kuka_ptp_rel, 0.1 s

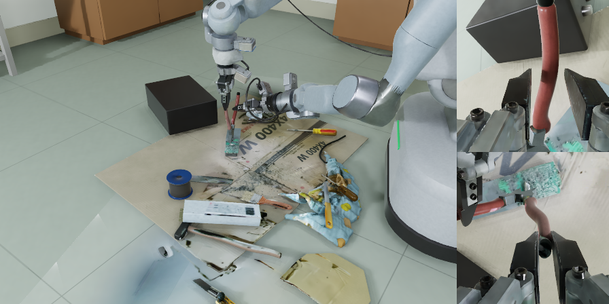R joints 14 79 -79 52 -23 40 -57, 568 -65 180, 1 -3 -100, 2 100 -3, 11. L joints 38 -86 44 -59 -19 12 -37, 553 -149 134, 87 -29 -40, -46 -77 -45, 25. Camera 197 1084 791, 25 -80 -55, -95 -30 0

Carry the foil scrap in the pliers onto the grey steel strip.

R: PTP_REL {A1 -0.12, A2 0.11, A3 -0.03, A4 -0.22, A5 -0.11, A6 0.05, A7 0.15}
R: GRIP(0.0)
L: PTP_REL {A1 -0.11, A2 -0.10, A3 0.33, A4 0.41, A5 -0.23, A6 -0.30, A7 -0.17}
L: GRIP(23.7)
